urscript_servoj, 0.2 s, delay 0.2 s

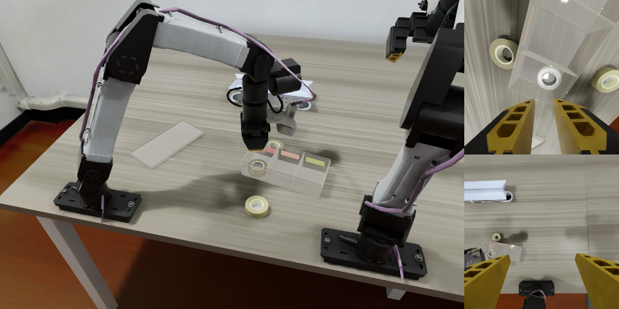R joints -13 77 97 -84 -7 -11, 272 -352 318, 47 1 -88, 1 -100 -1, 94. L joints -58 117 94 -64 0 18, 212 -30 85, 3 -3 -100, -97 -24 -2, 26. Camera -412 -124 608, 73 18 -66, 23 -97 -1
servoj([-0.2256, 1.3358, 1.6996, -1.4580, -0.1147, -0.2001]) # right
rq_move(0) # right
servoj([-1.0159, 2.0488, 1.6448, -1.1250, -0.0027, 0.3151]) # left
rq_move(185) # left

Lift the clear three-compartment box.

servoj([-1.0346, 1.9162, 1.4906, -0.9742, -0.0817, -0.1014]) # left
rq_move(182) # left
